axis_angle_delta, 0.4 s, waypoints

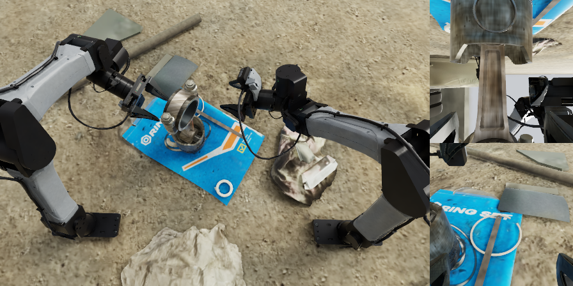R 387 -30 151, 28 90 -32, 95 -31 -1, 82. L 328 168 173, -32 -83 -46, 94 -35 -1, 65. Camera 61 0 725, 29 1 -96, 3 -100 -1

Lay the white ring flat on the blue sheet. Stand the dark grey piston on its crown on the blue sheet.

done
